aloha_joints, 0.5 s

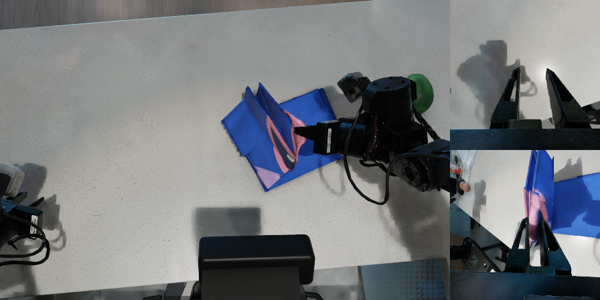R joints 22 99 -58 -6 26 20, 374 -109 217, 33 68 -66, 26 -73 -63, 12. L joints 22 77 -22 -11 -24 29, 272 365 169, 54 -15 -83, -27 -96 0, 29. Camera 141 30 1014, 25 0 -97, -1 -100 0
[0.385, 1.342, -0.389, -0.194, -0.424, 0.500, 0.29, 0.382, 1.735, -1.005, -0.111, 0.459, 0.353, 0.12]

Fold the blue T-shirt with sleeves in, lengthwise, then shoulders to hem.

[0.385, 1.340, -0.389, -0.196, -0.424, 0.500, 0.30, 0.124, 1.892, -0.945, -0.259, 0.765, 0.320, 0.00]
